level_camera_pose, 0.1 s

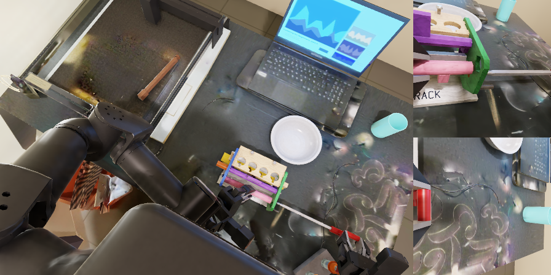R 419 790 -82, 31 71 64, 90 0 -43, 39. L 132 821 54, 72 61 34, -30 71 -63, 19. Camera 899, 0 96 28, 100 0 0
R605697229531571564590500457039 L533705264572561534470571437019

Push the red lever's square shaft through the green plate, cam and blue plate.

R605697230531571564590500457000 L533706263572561534470571436000
